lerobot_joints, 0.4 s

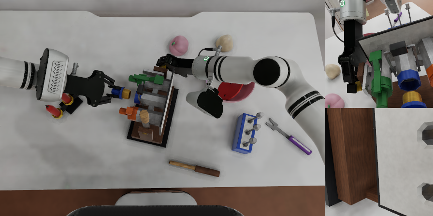R joints 41 106 -115 -54 82 40 206, 462 -22 115, 37 62 -69, 17 69 70, 20. L joints -39 -94 107 38 -109 -74 130, 372 107 143, 7 -78 -63, -91 21 -35, 17. Camera 149 3 782, 27 -3 -96, -1 -100 3
{"right_j1.pos": 40.9, "right_j2.pos": 105.8, "right_j3.pos": -114.6, "right_j4.pos": -54.2, "right_j5.pos": 81.5, "right_j6.pos": 40.5, "right_j7.pos": 206.1, "right_grip.pos": 34, "left_j1.pos": -38.6, "left_j2.pos": -94.2, "left_j3.pos": 107.4, "left_j4.pos": 37.7, "left_j5.pos": -108.9, "left_j6.pos": -74.4, "left_j7.pos": 130.2, "left_grip.pos": 29}

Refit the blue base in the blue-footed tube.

{"right_j1.pos": 40.9, "right_j2.pos": 105.9, "right_j3.pos": -114.7, "right_j4.pos": -54.2, "right_j5.pos": 81.7, "right_j6.pos": 40.8, "right_j7.pos": 206.1, "right_grip.pos": 0, "left_j1.pos": -37.6, "left_j2.pos": -94.9, "left_j3.pos": 108.1, "left_j4.pos": 42.0, "left_j5.pos": -108.1, "left_j6.pos": -72.6, "left_j7.pos": 126.6, "left_grip.pos": 0}
